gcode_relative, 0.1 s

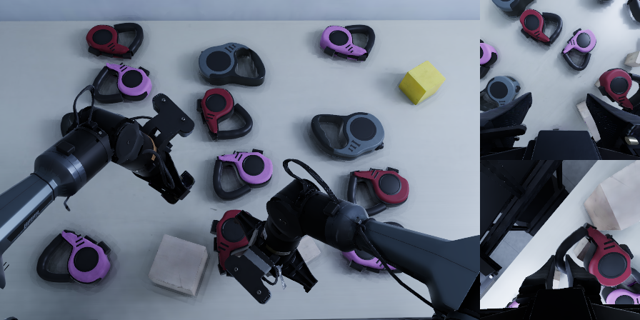R 137 -55 83, -18 11 -98, 72 69 -5, 21. L 294 120 145, 19 -19 -96, -71 -70 0, 99. Camera 1 5 851, 40 -2 -92, 0 -100 2

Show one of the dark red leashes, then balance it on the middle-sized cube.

T1 G91 G1 X0.2 Y0.3 Z0.1 A0.0 B0.2 C-0.1 S44.9
T2 G91 G1 X0.0 Y0.0 Z0.0 A0.0 B0.0 C0.0 S99.8
